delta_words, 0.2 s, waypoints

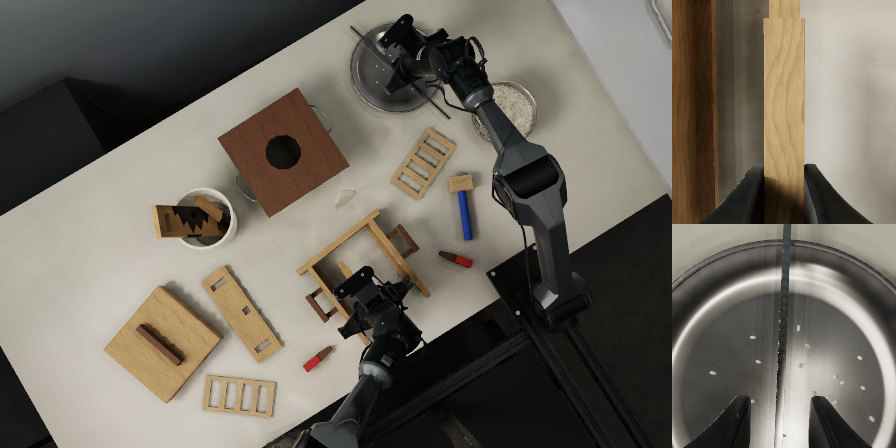R 139 1260 457, -29 91 30, 69 -1 72, 26. L 67 1264 -22, -18 96 23, 79 0 61, 16. Camera 1331, 0 100 10, 100 0 0

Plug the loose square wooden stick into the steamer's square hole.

R right 0 open 1 L right 9 down 27 away 13 tipaway 0 close 16
